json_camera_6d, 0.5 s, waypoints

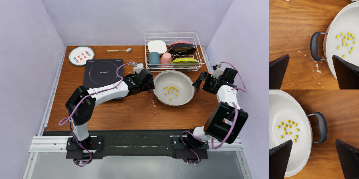R 405 -22 958, -17 -26 95, 92 29 25, 86. L 62 -26 955, 23 -27 93, 95 -15 -28, 86. Camera 937, 1 -50 -87
{"right": {"position": [0.405, -0.022, 0.958], "rotation": [0.346, -0.919, -0.190, 0.922, 0.295, 0.251], "gripper": 0.086}, "left": {"position": [0.062, -0.026, 0.955], "rotation": [-0.216, -0.952, -0.218, 0.948, -0.151, -0.280], "gripper": 0.086}}

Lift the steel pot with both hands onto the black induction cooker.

{"right": {"position": [0.421, -0.034, 0.961], "rotation": [0.249, -0.936, -0.249, 0.936, 0.166, 0.312], "gripper": 0.086}, "left": {"position": [0.076, -0.029, 0.953], "rotation": [-0.231, -0.948, -0.220, 0.947, -0.167, -0.273], "gripper": 0.086}}
